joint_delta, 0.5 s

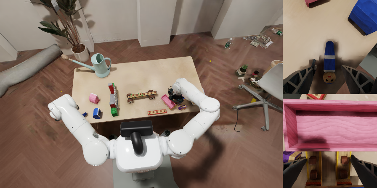R joints -4 -37 -24 -77 -1 -10 60, 448 -322 46, 0 0 -100, 83 56 0, 81. L joints -25 -54 117 -79 -105 -23 -33, 350 486 50, 18 -19 -97, -73 -69 0, 47. Camera -138 -21 1304, 46 -1 -89, -6 -100 -2

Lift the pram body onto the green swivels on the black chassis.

R492492498513499497491501 L500500500500500500500499
